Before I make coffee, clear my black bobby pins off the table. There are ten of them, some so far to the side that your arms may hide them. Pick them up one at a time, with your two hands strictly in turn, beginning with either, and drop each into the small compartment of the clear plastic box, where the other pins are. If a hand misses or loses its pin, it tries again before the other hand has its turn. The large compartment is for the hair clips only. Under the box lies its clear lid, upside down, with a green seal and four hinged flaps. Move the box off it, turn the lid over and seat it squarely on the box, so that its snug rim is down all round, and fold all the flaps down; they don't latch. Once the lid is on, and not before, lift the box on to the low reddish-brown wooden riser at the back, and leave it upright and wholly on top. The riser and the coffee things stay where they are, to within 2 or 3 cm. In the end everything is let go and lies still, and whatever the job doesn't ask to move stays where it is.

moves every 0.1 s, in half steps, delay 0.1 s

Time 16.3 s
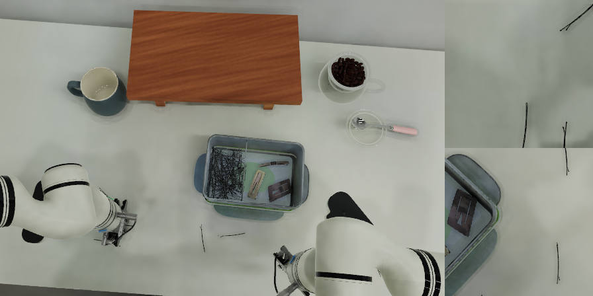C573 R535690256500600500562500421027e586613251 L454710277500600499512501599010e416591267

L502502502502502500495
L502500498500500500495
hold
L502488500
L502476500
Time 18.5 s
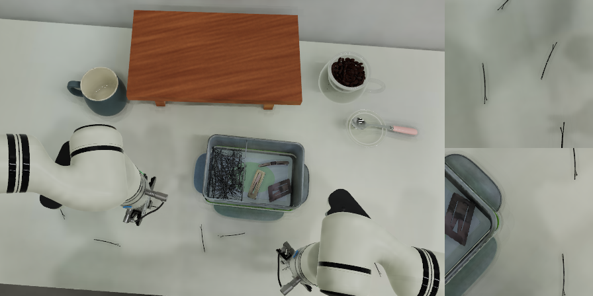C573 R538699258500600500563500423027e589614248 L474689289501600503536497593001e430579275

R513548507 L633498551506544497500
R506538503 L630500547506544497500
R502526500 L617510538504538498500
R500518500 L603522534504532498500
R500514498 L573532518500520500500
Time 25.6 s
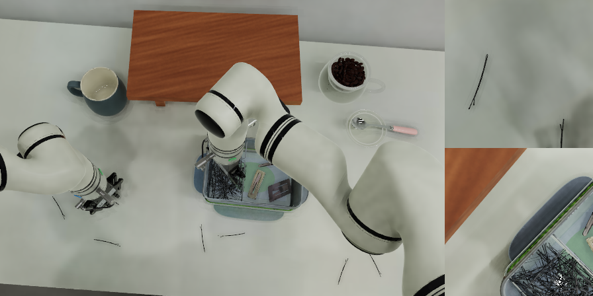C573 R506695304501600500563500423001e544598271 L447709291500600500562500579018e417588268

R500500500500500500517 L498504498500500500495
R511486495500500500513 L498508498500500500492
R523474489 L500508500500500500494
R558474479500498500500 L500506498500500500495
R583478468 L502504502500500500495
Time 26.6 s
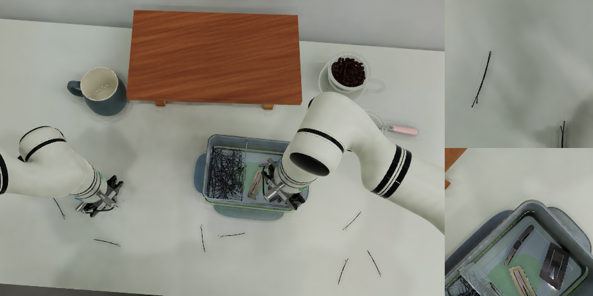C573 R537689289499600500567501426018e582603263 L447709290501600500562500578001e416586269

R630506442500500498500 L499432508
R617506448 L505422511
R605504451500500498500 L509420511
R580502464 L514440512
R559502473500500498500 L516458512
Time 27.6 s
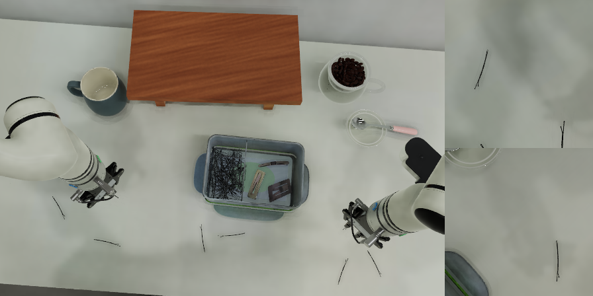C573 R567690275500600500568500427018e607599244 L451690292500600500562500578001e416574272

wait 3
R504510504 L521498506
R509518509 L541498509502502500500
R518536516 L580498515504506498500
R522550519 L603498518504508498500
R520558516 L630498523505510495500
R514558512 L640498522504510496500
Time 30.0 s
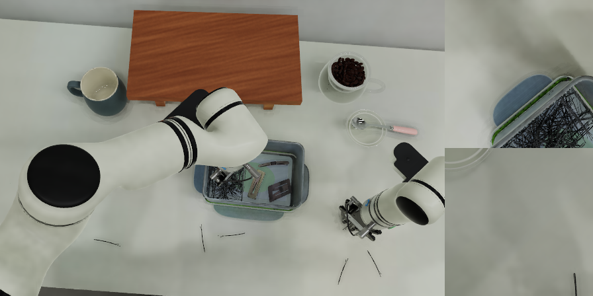C573 R572710280500600500568500427011e603606242 L509694303505600506569492572018e463585273

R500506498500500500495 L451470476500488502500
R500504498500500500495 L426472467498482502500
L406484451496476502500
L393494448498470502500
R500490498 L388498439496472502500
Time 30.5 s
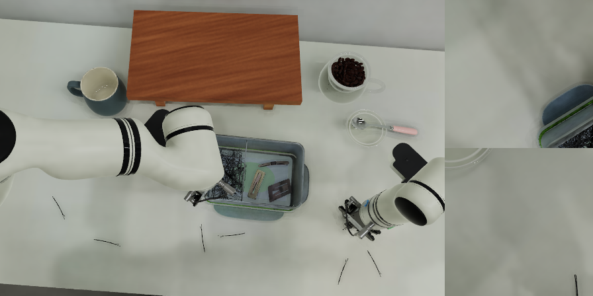C573 R572711280500600501569500427001e603606243 L492690290503600505555495584018e446578278

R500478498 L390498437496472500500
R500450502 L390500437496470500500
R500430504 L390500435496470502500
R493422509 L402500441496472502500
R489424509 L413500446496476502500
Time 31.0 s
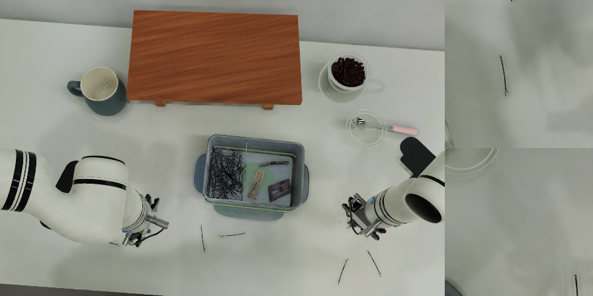C573 R570699280500600500568500427001e605602244 L466690273500600501532499595018e425574276

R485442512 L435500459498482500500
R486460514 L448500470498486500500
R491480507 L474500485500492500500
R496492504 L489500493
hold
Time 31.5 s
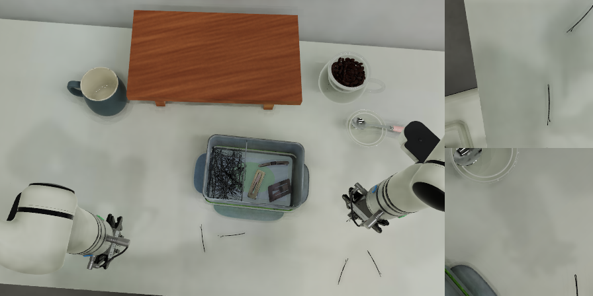C573 R567690282500600500569500427001e606599248 L456690267500600500522500598018e414574271

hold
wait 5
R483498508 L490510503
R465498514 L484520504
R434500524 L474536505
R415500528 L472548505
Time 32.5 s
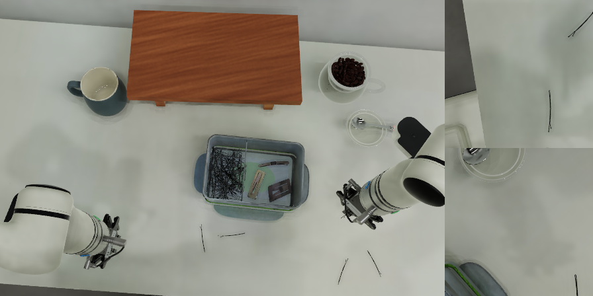C573 R562690284501600500568500426001e600600253 L453693268500600501522499598018e413576270

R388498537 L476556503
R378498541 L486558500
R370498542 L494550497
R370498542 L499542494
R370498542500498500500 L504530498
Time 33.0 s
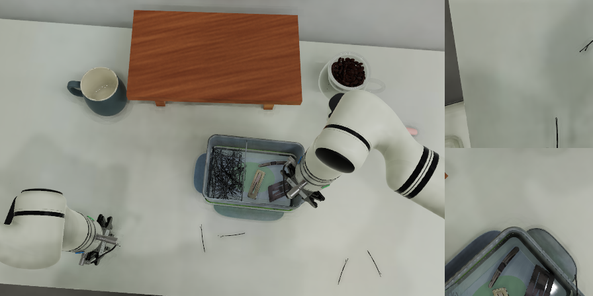C573 R534689295501600500568500426001e577602266 L448706269500600501521499598018e412583267

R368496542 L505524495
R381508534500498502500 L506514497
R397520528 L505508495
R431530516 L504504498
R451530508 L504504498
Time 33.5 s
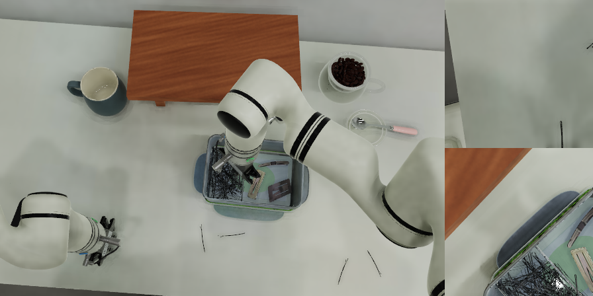C573 R509692304500600501568501426001e551598272 L448709269500600500522500598018e413586267

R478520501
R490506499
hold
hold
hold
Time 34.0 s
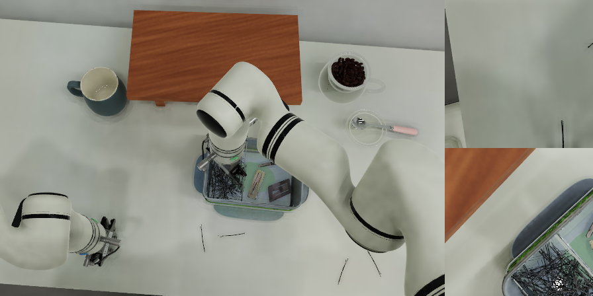C573 R506695304500600500568500427001e544597271 L448709269500600500522500598018e413587267

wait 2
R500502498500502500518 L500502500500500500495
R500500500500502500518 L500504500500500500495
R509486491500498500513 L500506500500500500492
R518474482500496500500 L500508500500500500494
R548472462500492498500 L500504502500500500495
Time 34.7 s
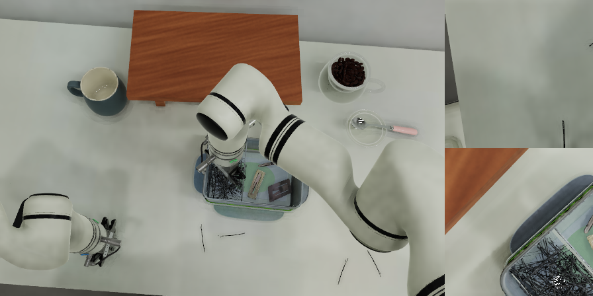C573 R506692302499600500569500427018e550599271 L448710268500600500522500598008e413587267

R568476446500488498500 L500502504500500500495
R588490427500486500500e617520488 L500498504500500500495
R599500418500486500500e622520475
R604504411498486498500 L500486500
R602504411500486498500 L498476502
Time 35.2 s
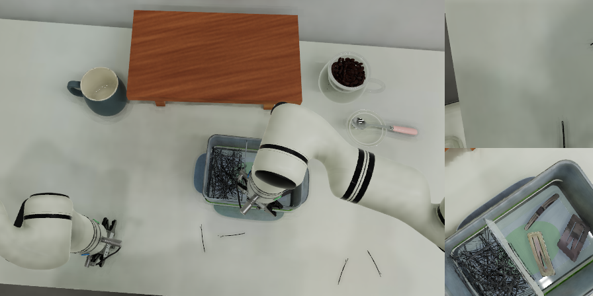C573 R525689283499600500579501438018e575603266 L449710268500600499522500597001e413586267

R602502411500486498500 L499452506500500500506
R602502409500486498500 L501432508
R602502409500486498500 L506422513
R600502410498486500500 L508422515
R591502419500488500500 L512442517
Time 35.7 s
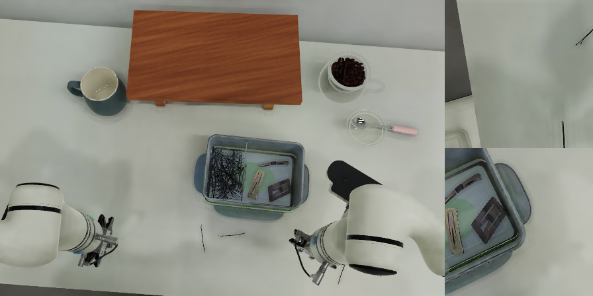C573 R548689261499600500587501452018e598602252 L451694268501600499523501597001e411577269

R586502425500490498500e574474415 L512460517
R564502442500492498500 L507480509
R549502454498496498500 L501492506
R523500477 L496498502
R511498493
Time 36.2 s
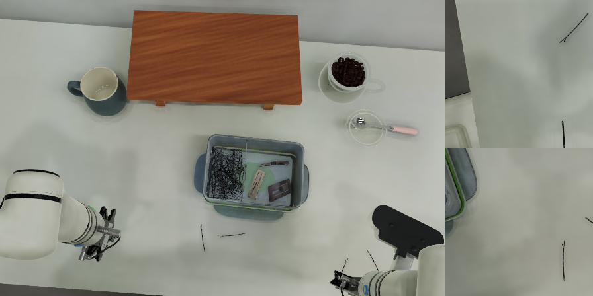C573 R562690248500600500591500458018e612597238 L453690270501600499523501597001e412572271

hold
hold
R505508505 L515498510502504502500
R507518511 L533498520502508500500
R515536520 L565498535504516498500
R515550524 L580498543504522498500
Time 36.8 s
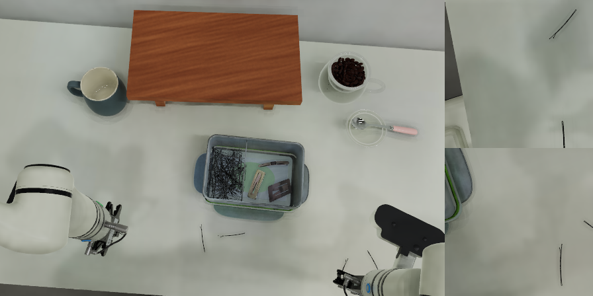C573 R563693251500600500591500458018e612597237 L457689275500600501528499596001e418573273

R513558521 L603498552504528498500
R508558513 L609500556504530498500
R505548507 L620498558504530498500
R502540502 L617500557504530498500
R500530498 L617500557504530498500
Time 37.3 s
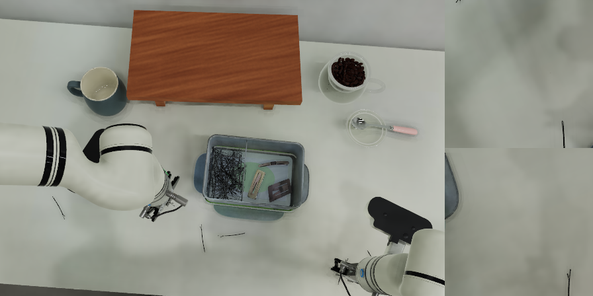C573 R565706255500600500591500458018e610601237 L484688291502600505552494585001e439576278

R500524496 L615500553504530498500
R498514498 L604512544502526498500
R500508498 L589526536502522500500
R500504498 L560534517500514500500
L545536503498508500500
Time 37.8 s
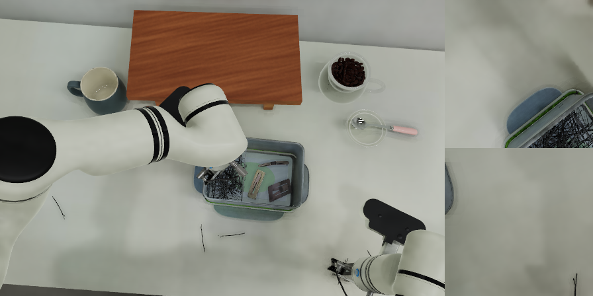C573 R565709255500600500591500458018e609602236 L506691304505600508569491572001e460582275

L522524497
L511510491
L505502491
hold
hold
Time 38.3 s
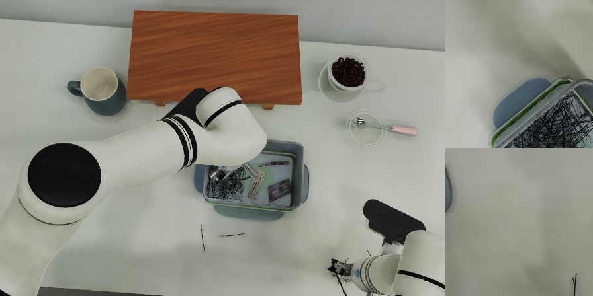C573 R565709254500600500591500458018e609603236 L509694304505600507570492571001e466586272

R500502500500500500495 L502500498500500500518
R500504500500500500495 L502500498500500498518
R500506500500500500492 L487486495500502500513
R500508500500500500494 L469470496
R500506500500500500495 L432470490500504502500
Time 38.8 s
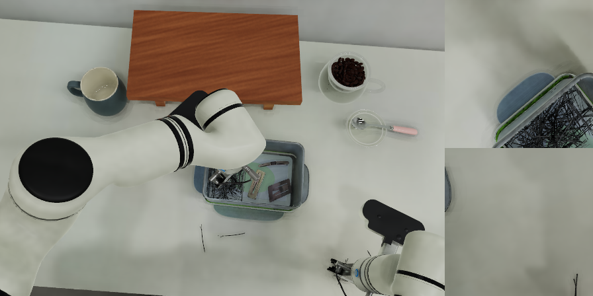C573 R565710254500600500591500458007e608603236 L507692302505600506570492570018e460584274

R500504498500500500495 L401476483498506502500
L375486479498506502500
L364494476500506502500
R500488498 L358500471498506502500
R500476498 L360500470498506502500
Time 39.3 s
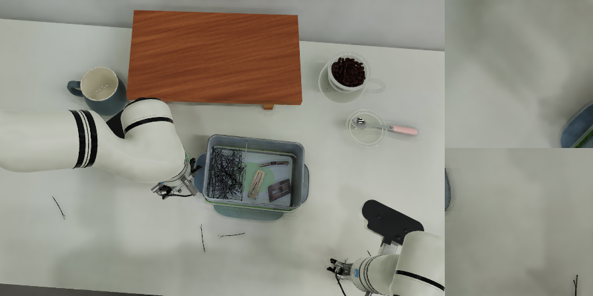C573 R565710254500600500591500458001e609602236 L479689294503600504576495564018e435575277

R500452502 L359500468498504502500
R501432508 L359500464498506502500
R497424512 L359500464498506502500
R494424517 L359500464496504504500
R490442519 L369500467496502504500
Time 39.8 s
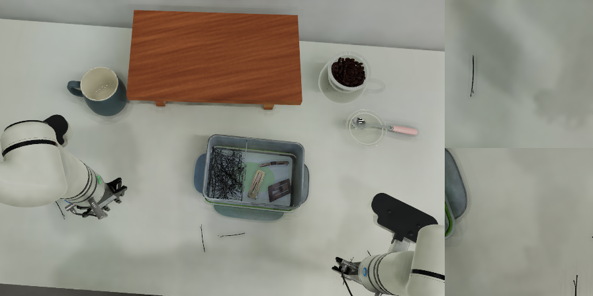C573 R563695255500600499590500457001e611597239 L445690285501600501582498558018e411569270

R490460519 L381500468498502502500
R493480511 L412500472
R499492506 L433500478498500500500
L469498490
L485498496
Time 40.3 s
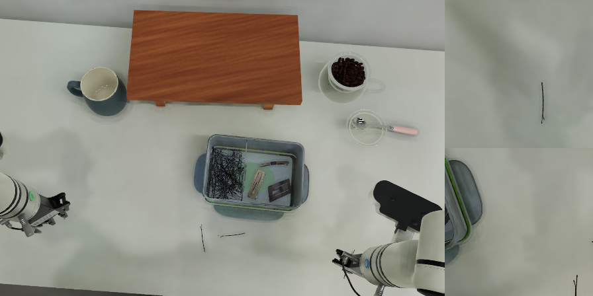C573 R562690257500600500591500457001e611595244 L425690279500600500583500556018e400565261

hold
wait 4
R483500512 L495510505
R467500526 L491520511
R437500550 L488538518
R419498564 L488550520
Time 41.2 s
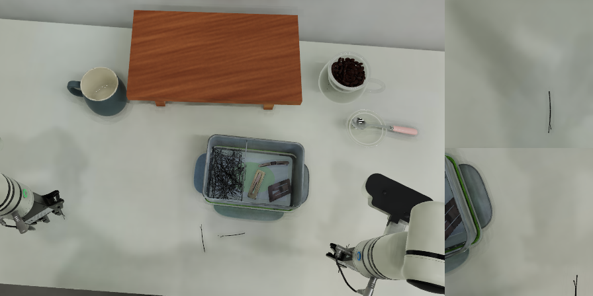C573 R557690263501600499590499457001e604596250 L423693282500600500583500556018e399568261

R399498578500496502500 L490558515
R389498582 L495560511
R385496586 L502552504
R385496584500496500500 L506542501
R387498584 L506530499
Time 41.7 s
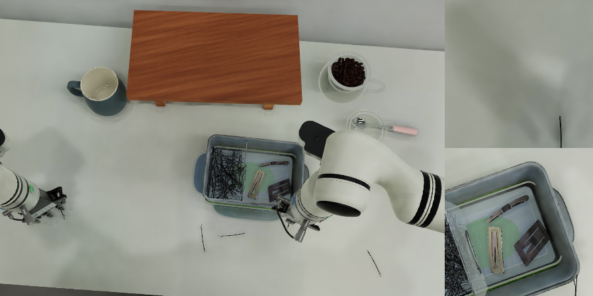C573 R532689284500600500591500458001e580599266 L420706285500600500583500556018e402578262

R383498582 L506524499
R394508573 L506516497
R405518564500496500500 L506510499
R434528542 L504504500
R454532524 L504502500
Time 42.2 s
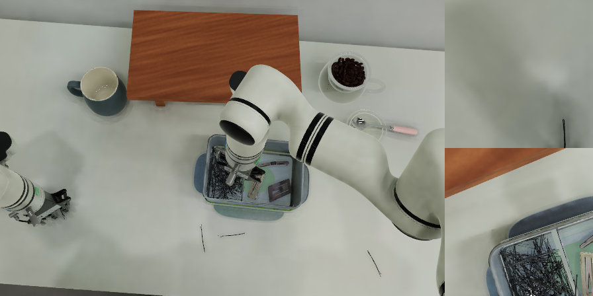C573 R509692303500600500592500460001e553596274 L420709285500600500583500556018e403581262

R479522507 L504500502
R490508499
R498500498
R500500500
hold
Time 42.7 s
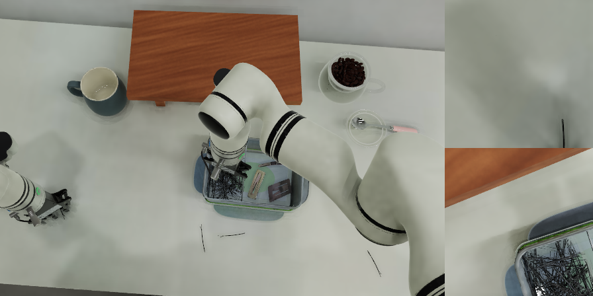C573 R506695304500600500592500460001e545595272 L421709285500600500583500556018e403582262

hold
hold
hold
R500502498500500500518 L500502500500500500495
R500502498500500500518 L500504500500500500495
R511486493500496500513 L500508500500500500492
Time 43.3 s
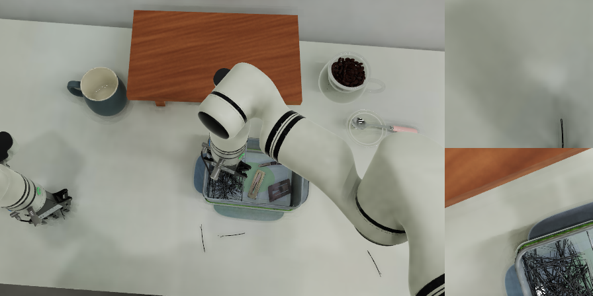C573 R506695303500600499592500460016e548596273 L421710285500600500583500556015e403582262

R522472485502492500500 L500510498500500500494
R557470471502484500500 L500506498500500500495
R582476458500476500500 L502504500500500500495
R608490445500474498500 L504504500502500500495
R617500438500472498500
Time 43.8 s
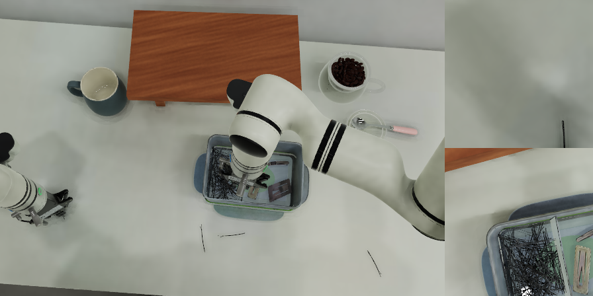C573 R519689294500600500597501477018e567596272 L421711285500600500583500556001e403582262

R623504431500472498500 L500488500
R625502433500474500500 L500478500
R624502429500472500500 L498452504500500500506
R624502429500472498500 L496432504
R623502429500472498500 L501422510
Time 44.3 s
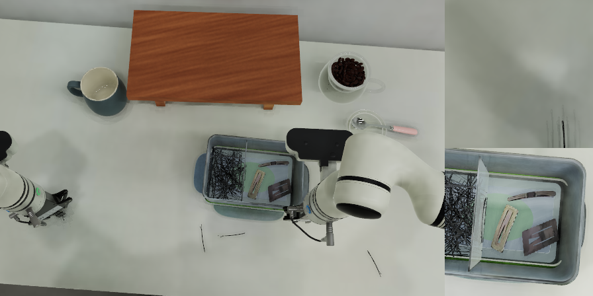C573 R547689276499600500600501506018e596594260 L422703284501600499583500556001e402576262

R621502429500474498500 L507422509
R622502427500474498500 L511440509
R622500425500472498500 L511458511
R615500432500476498500 L507480505
R605500437500480496500 L502492504
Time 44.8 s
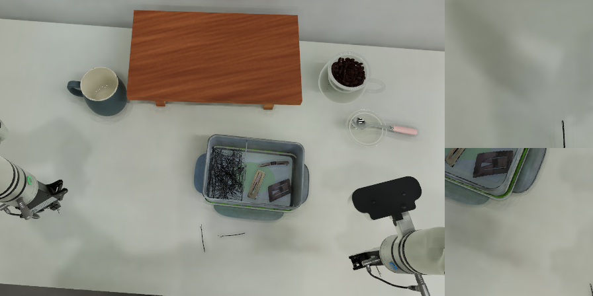C573 R575690259499600500594501533018e617582241 L426690286500600500583500556001e401566263

R579500452500486498500
R558498461498490498500 L496500500
R530498480 L496500500
R515500492
hold
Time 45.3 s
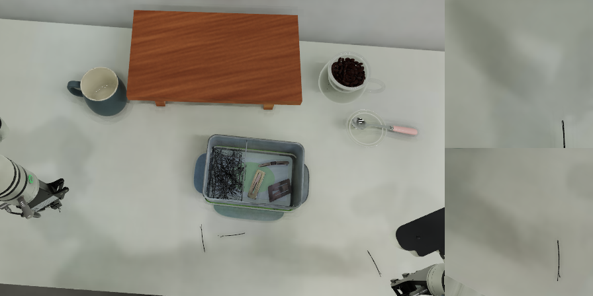C573 R586690252500600500591500541018e622573231 L426690286500600500583500556001e401565263

hold
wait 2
R498510504 L519500504
R495520511 L539500507
R488536522 L578500515
R485548526 L603500520502504498500
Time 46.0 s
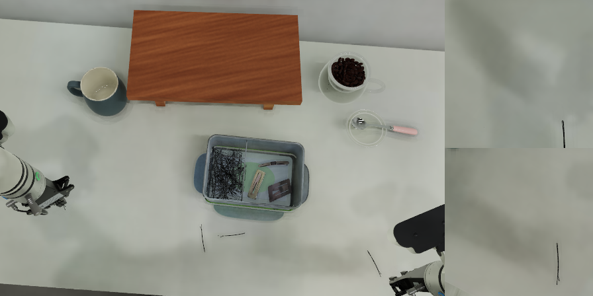C573 R586694254501600500591500541018e621576233 L432690287499600500582501558001e406566266

R485556524 L628498525504506496500
R484558518 L638498528504506496500
R487550512 L644498527502506498500
R489540505 L644500523502504498500
R492530503 L645500521
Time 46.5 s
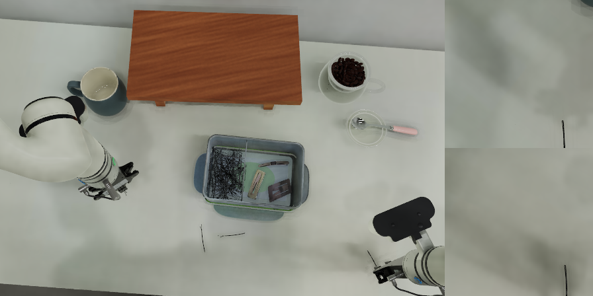C573 R585706258501600500591500541018e618586236 L463689295501600503582497557001e426571276

R494522501 L643500519502504498500
R496514498 L645500517
R496508498 L643502515502504498500
R498504498 L630512513
L616522506
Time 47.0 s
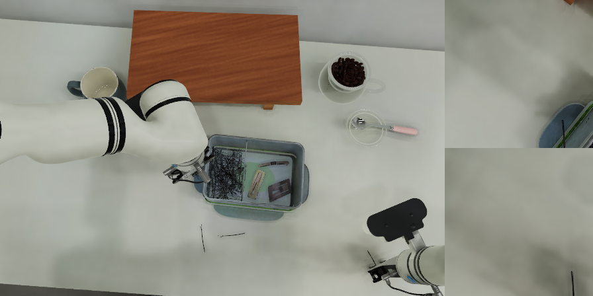C573 R584709258500600500591500541018e616590236 L497689304503600506582494556001e452578277

L582532498498504498500
Re501508490 L557538489
Re501508490 L525526489
L514512486
L505504491
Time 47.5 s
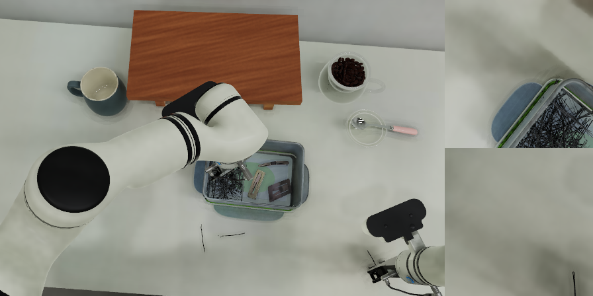C573 R584710258500600500591500541018e616590235 L508695304504600506583494555001e468586271

L504500496
L504500496
L502500496
hold
hold
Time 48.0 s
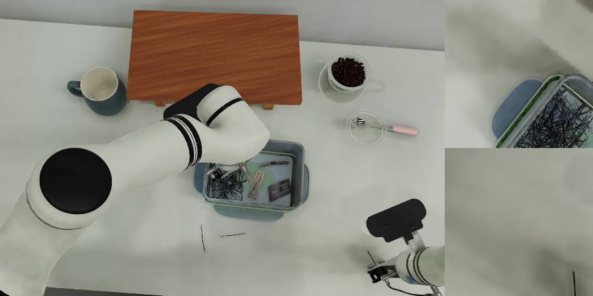C573 R584710258500600500591500541018e616590235 L509695303504600505584494555001e468586271

hold
hold
R498502500500500500495 L500500502502500500518
R496504500500500500495 L500500500500500500518
R496506500500500500493 L491486491500502500513
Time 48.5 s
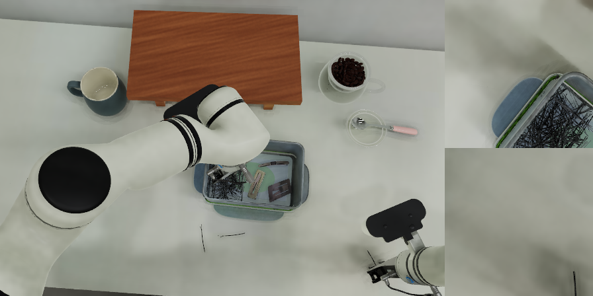C573 R584710258500600500591500541014e616591235 L508695304504600506584493555016e466584272

R500508500500500500494 L481472478500504500500
R500506500500500500495 L457468459500514502500
R500504498500500500495 L433470447500518502500
R500502498500500500495 L417480425498524502500
L408488418498528502500
